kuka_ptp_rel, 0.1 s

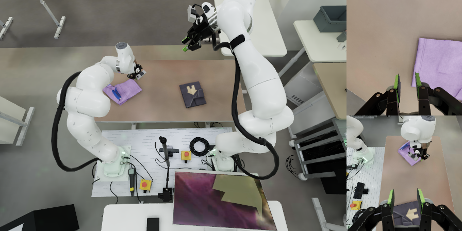R joints 3 -15 11 -92 45 91 -71, 433 -101 528, 2 69 -72, 100 0 4, 48. L joints -33 9 18 -118 -8 132 123, 574 242 94, 8 -7 -99, -75 65 -10, 31. Camera -240 -25 1150, 41 -1 -91, -3 -100 0

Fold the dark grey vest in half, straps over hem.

R: PTP_REL {A1 0.14, A2 0.79, A3 0.17, A4 1.67, A5 -0.14, A6 -0.56, A7 1.14}
R: GRIP(48.4)
L: PTP_REL {A1 0.77, A2 0.91, A3 0.03, A4 1.00, A5 0.00, A6 -0.70, A7 1.09}
L: GRIP(30.6)
